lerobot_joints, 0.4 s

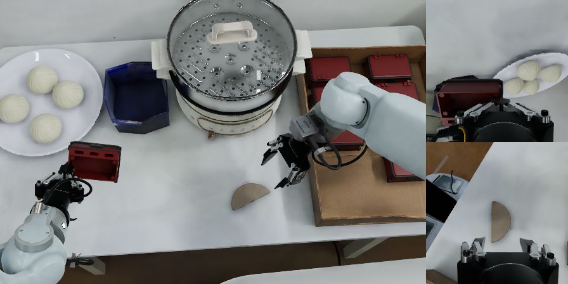R joints 5 42 -61 83 15 -5 -62, 431 -142 72, -16 41 -90, 93 36 0, 64. L joints -4 -14 81 -122 103 1 48, 465 296 153, 81 0 -59, 13 98 18, 3. Camera 91 18 1094, 39 -3 -92, -8 -100 0
{"right_j1.pos": 4.7, "right_j2.pos": 42.1, "right_j3.pos": -61.4, "right_j4.pos": 82.7, "right_j5.pos": 14.9, "right_j6.pos": -4.9, "right_j7.pos": -62.5, "right_grip.pos": 71, "left_j1.pos": -3.7, "left_j2.pos": -13.8, "left_j3.pos": 81.2, "left_j4.pos": -122.2, "left_j5.pos": 103.2, "left_j6.pos": 0.6, "left_j7.pos": 48.1, "left_grip.pos": 3}

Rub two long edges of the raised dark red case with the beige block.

{"right_j1.pos": -1.5, "right_j2.pos": 47.6, "right_j3.pos": -60.1, "right_j4.pos": 77.5, "right_j5.pos": 15.0, "right_j6.pos": -1.6, "right_j7.pos": -59.7, "right_grip.pos": 70, "left_j1.pos": 9.9, "left_j2.pos": -26.7, "left_j3.pos": 81.6, "left_j4.pos": -121.0, "left_j5.pos": 131.1, "left_j6.pos": 8.2, "left_j7.pos": 64.3, "left_grip.pos": 0}
